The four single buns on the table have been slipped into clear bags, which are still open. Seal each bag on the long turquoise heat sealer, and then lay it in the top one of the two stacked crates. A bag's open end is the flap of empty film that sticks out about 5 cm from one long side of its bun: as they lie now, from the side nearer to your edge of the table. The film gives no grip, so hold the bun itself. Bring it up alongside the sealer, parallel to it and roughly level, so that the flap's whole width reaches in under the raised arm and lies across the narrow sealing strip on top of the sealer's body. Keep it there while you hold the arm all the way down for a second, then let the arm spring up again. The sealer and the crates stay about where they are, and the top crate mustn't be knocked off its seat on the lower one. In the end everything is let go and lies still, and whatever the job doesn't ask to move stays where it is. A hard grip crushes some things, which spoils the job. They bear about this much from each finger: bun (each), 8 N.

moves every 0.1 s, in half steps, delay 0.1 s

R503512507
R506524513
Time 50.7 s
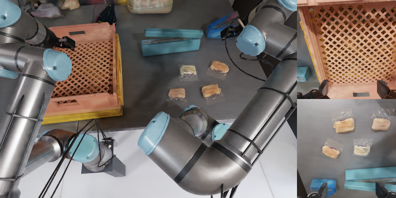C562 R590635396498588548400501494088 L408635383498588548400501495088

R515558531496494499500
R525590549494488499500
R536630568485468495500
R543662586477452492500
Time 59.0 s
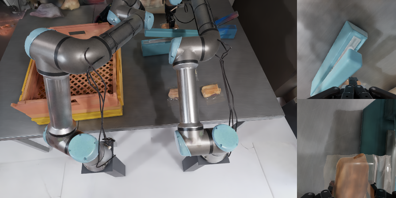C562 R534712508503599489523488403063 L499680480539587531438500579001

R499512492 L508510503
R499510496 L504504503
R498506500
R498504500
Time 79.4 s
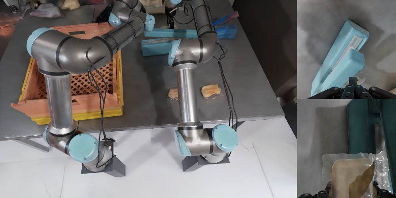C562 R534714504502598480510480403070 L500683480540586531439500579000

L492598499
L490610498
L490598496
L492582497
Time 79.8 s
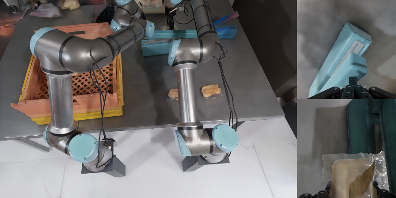C562 R534714504502598480510480403070 L499694480540586531439500579000

L494560497
L494544497
L496530497
L496520497
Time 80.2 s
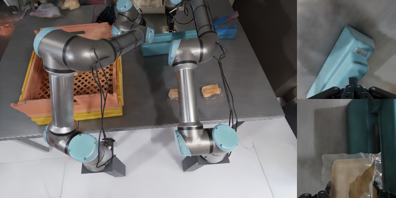C562 R534714504502598480510480403070 L499701480540586531439500579000

L496512497
L496508497
L496508497
L496508497
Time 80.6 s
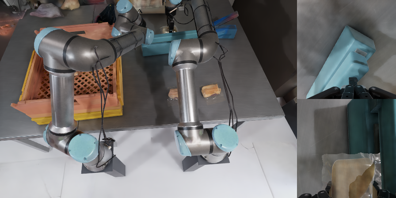C562 R534714504502598480510480403070 L499701480540586531439499579000

L496508497
L496508497
L496508497
L496508497
L496508497
L496508497
L496508497
L496508497
L496508497
L496508497
L496508497
L496508497
L498494498
L498482498
L500442498
L504404499
L496348497
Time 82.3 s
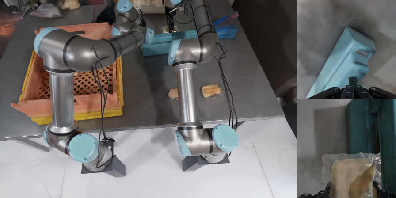C562 R534714504502598480510480403070 L499699480539587530439500579000

L485310492500498500500
R498496514506500501500 L456294473500494500500
R496492526512500502500 L428288456500492500500
R492474547526500502500 L392312428500488500500
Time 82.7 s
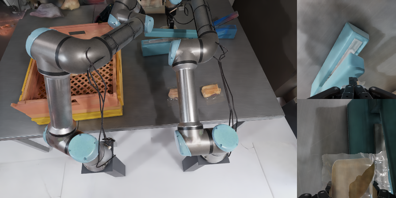C562 R534714505502598481510481402070 L497678478539587531438500579000

R490462565540500504500 L365336406500484500500
R489420557540500504500 L340380383500480498500
R489384545536500504500 L325420367500476500500
R488340522534500503500 L316450357500472500500
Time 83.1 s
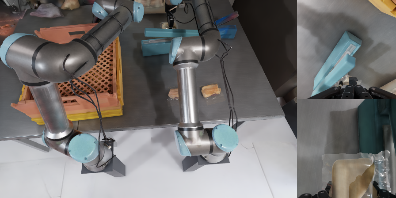C562 R534709511501600494511494401070 L483661469537587533434500575000

R485310506532500503500 L311470350500470500500
R455318464524502504500 L310480348500468500500
R426336429518506503500 L308486346500466500500
R392386390508518503500 L308488344500464500500
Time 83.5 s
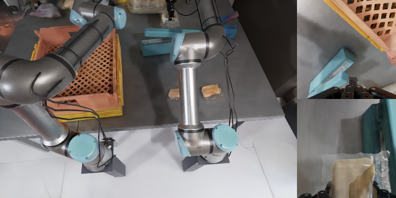C562 R530686511499600508510508401070 L458656450533587537424500565000

R368430361501530504500 L308490344502462500500
R353464343495548505500 L308492344502462500500
R344486333493562507500 L308492344502462500500
R337496330488578510500 L310492344500464500500
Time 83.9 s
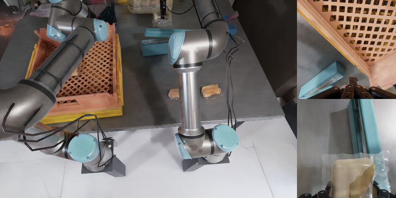C562 R514677495499600508496508400070 L435655431526587542415500553000

R331502331486590512500 L310494344500464500500
R323504338484602514500 L310494344500466500500
R316504347484610514500 L311494342500468500500
R306504360482614513500 L311492342500470500500
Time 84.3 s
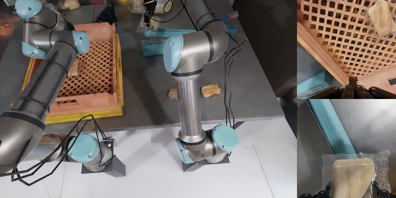C562 R494677475496600504458502409070 L412654413520587546408500540000

R298504370482616513500 L313492342500472500500
R289504387482616513500 L313492342500476500500
R283504398482614513500 L315492343500480500500
R276506418484606514500 L329492355500484500500
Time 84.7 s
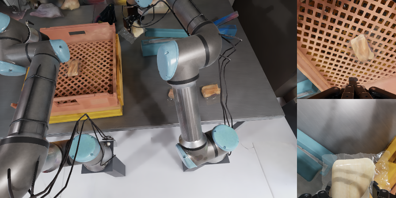C562 R470676460491600500421493439070 L389653395514587548404500529000

R272508431484600512500 L345494368500488500500
R268508443486586510500 L379494394500492500500
R265508452486574510500 L408492418
R274536458489556506500 L440494446
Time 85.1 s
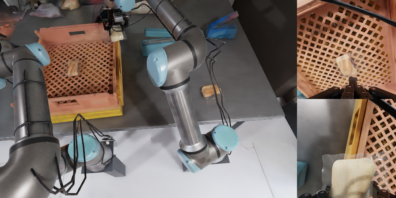C562 R442676453485599499404486475070 L371653380512587548403500525000

R285566462491540505500 L465496468
R335602469495524503500 L480496483
R380630477498514502500 L491496491
R426626484498506500500 L497496495
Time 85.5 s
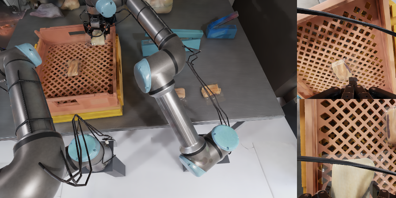C562 R419684449483599499402483491070 L367653377512587548403500524000

R457616491 L498496498
R479596495
R490578496
R496558497
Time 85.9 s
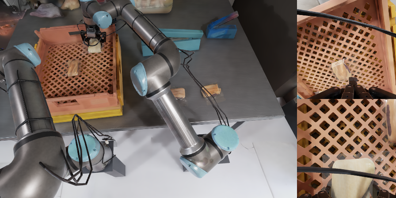C562 R414696448483599499402483492070 L366652376512587548403500524000

R498542498
R498528498500500500518
R498516498500500500518
R500510500500500500518
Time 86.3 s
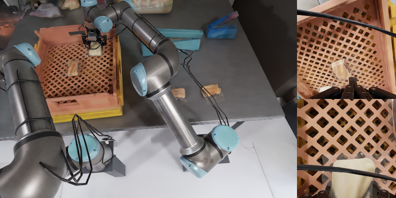C562 R414700448483599499402483492070 L366652376512587548403500524000

R500504500500500500518
R500502500500500500510
hold
hold
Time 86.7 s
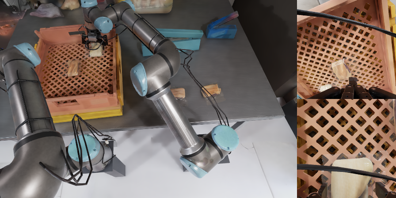C562 R414701448483599499402483492087 L366652376512587548403500524000

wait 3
R502488500
R504476499
R512440500
R520406501
R554376492
R585354485
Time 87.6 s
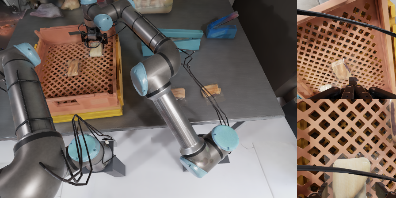C562 R415695448483599499402483492087 L366652376512587548403500524000

R629378466500494500500
R666410448500490500500
R693448434500478500500
R708474426500470500500
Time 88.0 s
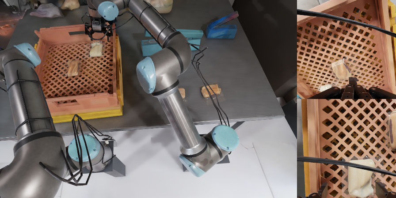C562 R431679444483599498402483490087 L366652376512587548403500524000

R716494419500458500500
R720506418500450500500
R720518416500440500500
R720528418500432500500
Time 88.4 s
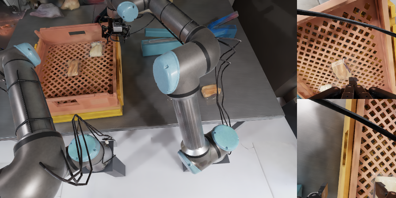C562 R457678435484599495405483473087 L366652376512587548403500524000

R719540420500424500500
R717550421500418500500
R715560423500414500500
R715568425500410500500
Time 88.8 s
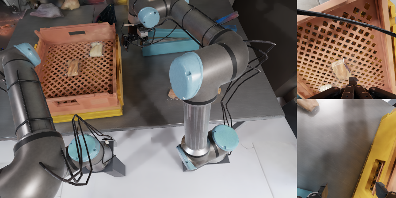C562 R483683425486599491419483444087 L366652376512587548403500524000

R714574427498408500500
R712576427498406500500
R712578427498406500500
R712578429500406500500
